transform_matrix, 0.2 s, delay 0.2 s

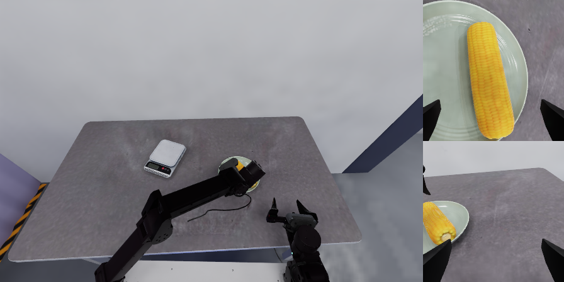R 239 -315 120, 97 -8 -21, -9 -99 -5, 88. L 372 -170 98, 64 -21 -74, 30 -81 50, 88. Camera -43 -23 809, 65 -1 -76, -2 -100 0
right matrix: 0.205 -0.089 0.975 0.239 -0.066 -0.995 -0.077 -0.315 0.976 -0.049 -0.210 0.120; gripper: 0.088
left matrix: 0.704 0.302 0.643 0.372 0.544 -0.811 -0.215 -0.170 0.457 0.501 -0.735 0.098; gripper: 0.088

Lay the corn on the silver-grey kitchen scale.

right matrix: 0.206 -0.090 0.975 0.239 -0.066 -0.995 -0.077 -0.315 0.976 -0.049 -0.210 0.120
left matrix: 0.695 0.303 0.651 0.408 0.553 -0.804 -0.216 -0.183 0.459 0.511 -0.727 0.050; gripper: 0.075
